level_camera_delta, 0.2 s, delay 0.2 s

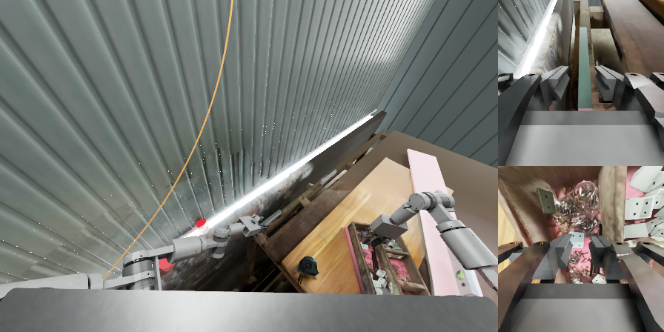R 594 835 342, 0 100 0, 94 0 -35, 26. L 96 905 484, 60 64 48, 63 0 -78, 40. Base. Camera 915, 1 69 72, 100 -1 0

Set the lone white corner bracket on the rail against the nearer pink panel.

R498497500500500500515 L500500500500500500501 B500500500
